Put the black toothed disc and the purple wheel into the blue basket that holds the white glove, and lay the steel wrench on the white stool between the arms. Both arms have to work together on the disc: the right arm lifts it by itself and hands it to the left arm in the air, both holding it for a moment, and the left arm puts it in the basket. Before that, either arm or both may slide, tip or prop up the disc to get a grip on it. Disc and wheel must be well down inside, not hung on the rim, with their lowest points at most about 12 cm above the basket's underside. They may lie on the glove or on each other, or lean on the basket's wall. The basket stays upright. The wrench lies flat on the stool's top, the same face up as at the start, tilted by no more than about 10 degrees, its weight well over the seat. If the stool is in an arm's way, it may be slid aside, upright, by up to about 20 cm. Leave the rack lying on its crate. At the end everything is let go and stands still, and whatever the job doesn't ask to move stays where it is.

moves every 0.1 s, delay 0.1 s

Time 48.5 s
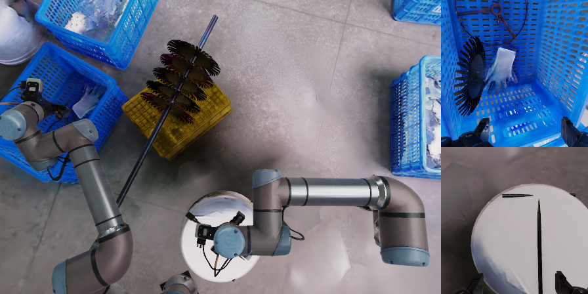C581 R508780220500600500440500420088 L348780337492584554417464543087

hold
hold
hold
hold
hold
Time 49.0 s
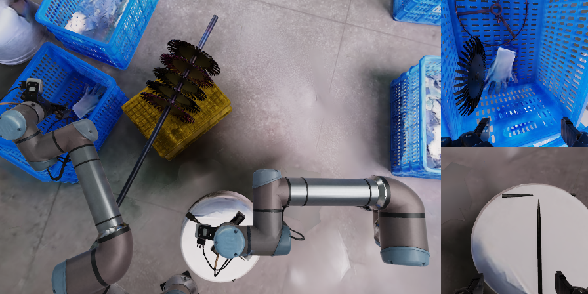C581 R508780220500600500440500420088 L348780337492584554417464543087

hold
hold
hold
hold
hold
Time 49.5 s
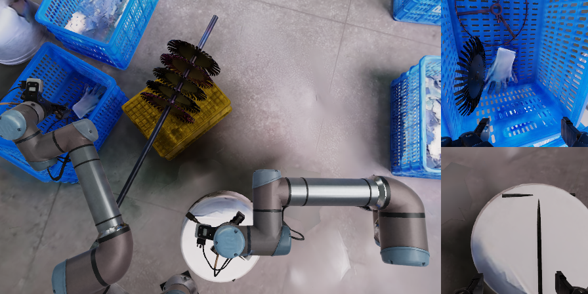C581 R508780220500600500440500420088 L348780337492584554417464543087

done
